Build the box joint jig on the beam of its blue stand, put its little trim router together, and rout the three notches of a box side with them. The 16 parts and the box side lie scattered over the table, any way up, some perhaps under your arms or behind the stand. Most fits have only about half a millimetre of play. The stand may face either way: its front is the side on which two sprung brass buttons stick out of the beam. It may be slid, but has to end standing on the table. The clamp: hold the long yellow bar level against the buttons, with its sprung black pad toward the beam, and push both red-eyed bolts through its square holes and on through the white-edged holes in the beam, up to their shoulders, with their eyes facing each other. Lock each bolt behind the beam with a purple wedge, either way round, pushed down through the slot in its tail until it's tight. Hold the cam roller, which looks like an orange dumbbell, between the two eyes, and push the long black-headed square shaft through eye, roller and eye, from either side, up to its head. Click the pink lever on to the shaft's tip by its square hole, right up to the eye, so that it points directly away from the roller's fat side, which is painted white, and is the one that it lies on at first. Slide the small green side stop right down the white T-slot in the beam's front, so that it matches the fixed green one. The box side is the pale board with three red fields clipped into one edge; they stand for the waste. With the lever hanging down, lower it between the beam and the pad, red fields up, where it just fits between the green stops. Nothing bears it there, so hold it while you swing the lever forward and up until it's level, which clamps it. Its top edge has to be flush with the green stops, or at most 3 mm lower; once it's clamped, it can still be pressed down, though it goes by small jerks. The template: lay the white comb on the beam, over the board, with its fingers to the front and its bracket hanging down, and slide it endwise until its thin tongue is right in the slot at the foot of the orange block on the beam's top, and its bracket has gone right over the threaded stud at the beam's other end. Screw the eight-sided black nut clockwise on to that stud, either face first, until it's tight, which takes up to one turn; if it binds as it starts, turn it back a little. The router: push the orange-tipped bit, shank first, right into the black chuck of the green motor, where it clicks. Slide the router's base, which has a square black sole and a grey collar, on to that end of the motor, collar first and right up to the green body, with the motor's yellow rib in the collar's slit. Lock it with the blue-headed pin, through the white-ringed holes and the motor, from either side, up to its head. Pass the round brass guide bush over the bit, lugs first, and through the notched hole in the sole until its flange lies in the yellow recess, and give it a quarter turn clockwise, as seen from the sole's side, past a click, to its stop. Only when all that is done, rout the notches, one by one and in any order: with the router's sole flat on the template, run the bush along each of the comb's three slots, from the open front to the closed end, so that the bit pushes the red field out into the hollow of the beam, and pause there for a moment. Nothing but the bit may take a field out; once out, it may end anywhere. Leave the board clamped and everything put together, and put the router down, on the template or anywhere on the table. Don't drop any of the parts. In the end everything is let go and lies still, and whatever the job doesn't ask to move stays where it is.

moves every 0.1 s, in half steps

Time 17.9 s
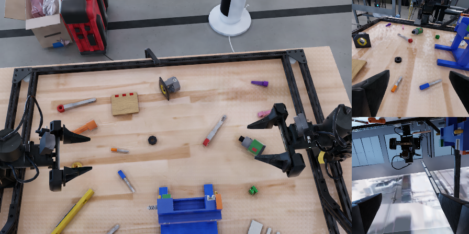C564 R543679322400501491508487401080 L441698322593532515520489403080

L498490498499502508500
L498478496501502516500
L491464491502506528500
L485456489501508538500
L463436485500508548500
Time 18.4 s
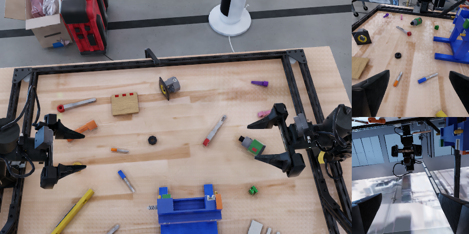C564 R543679322400501491508487401080 L438689321585551512518493402080

L445426481499510556500
L429424480501512558500
L421424481499512554500
L427438484498512544500
L437450489499508536500
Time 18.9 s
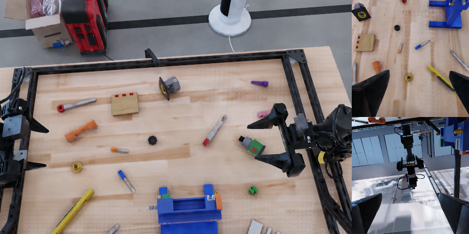C564 R543679322400501491508487401080 L422672317558581505511499401080

L454464492500506524500
L464472495500504518500
L482488498501502510500
L494496499
hold
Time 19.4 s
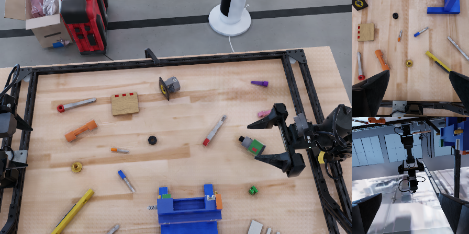C564 R543679322400501491508487401080 L414667315547588503507500400080

hold
hold
L516492501
L530484501
L552472504
L568466506
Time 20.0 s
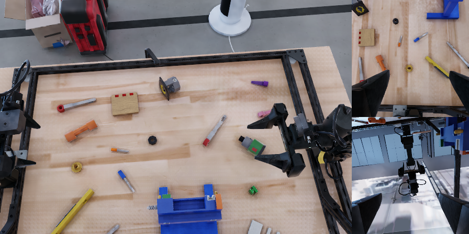C564 R543679322400501491508487401080 L422663316546589504507500400080

L592464508
L610466507
L620474508
L622480510
L622494510
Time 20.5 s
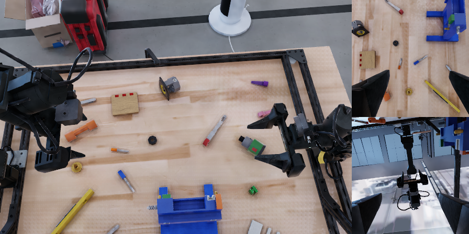C564 R543679322400501491508487401080 L451658318544590504508500400080

L622502508498500498500
L620512510
L620518510
L602524509
L584526505
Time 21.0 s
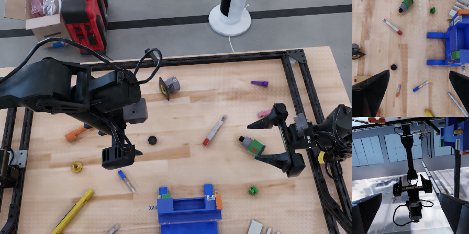C564 R543679322400501491508487401080 L479663320544590503508500400080

L560520505
L546516504
L522510502
L508502503
hold
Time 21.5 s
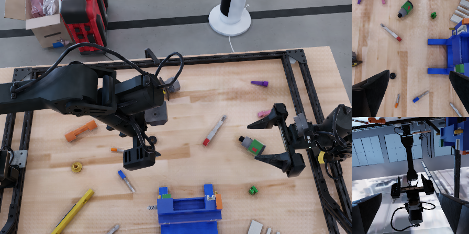C564 R543679322400501491508487401080 L486666320544590503508500400080

hold
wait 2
R498508496503498492460
R499516490507496483460
R500528482512490471472
R500538478515488461491
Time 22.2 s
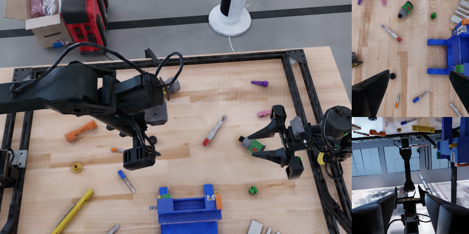C564 R542681321401513489510490401041 L486665320544590503508500400080

R504550472520484450500 L512510499500504498500
R511558469525480442500 L526518496498508498500
R519558469527476440500 L547532494494514496500
R523558470525476438500 L559540495493518493500
R528552472525476438500 L577554494491524489500
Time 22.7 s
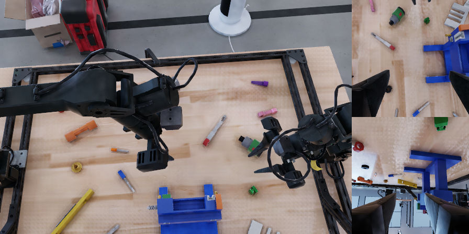C564 R546696313427565481528503404040 L496673319548588494497495400080

R532550475525476438500 L587568493491528489500
R538546477525474438500 L591576496491530487500
R540540479523474438500 L587578495491530485500
R532546483518478449500 L581582497492532481500
R521556486515484463500 L576584498492532479500
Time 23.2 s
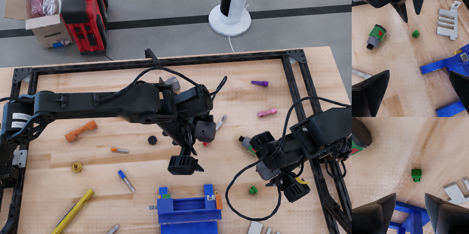C564 R554709308473595486548501413040 L517693318554580474470489405080

R507554491508492481500 L568592502492532479500
R497544494502498494500 L562598503492534477500
R498526500 L550586502494530477500
R500508500 L536574503496524480500
L524554504497518484500
